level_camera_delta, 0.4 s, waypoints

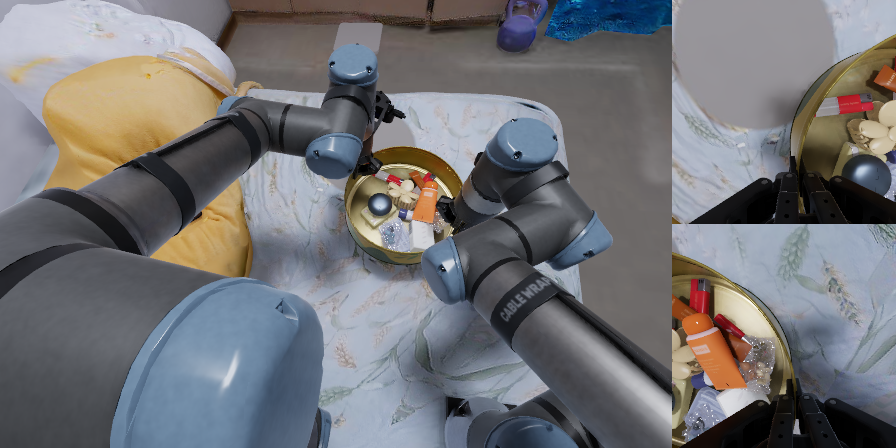R 222 665 286, 1 100 5, 83 2 -56, 4. L 6 659 434, 0 100 5, 83 2 -56, 4. Camera 809, -5 91 42, 100 6 0

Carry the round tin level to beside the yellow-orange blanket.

R364514521501500500496 L365516520501500500496
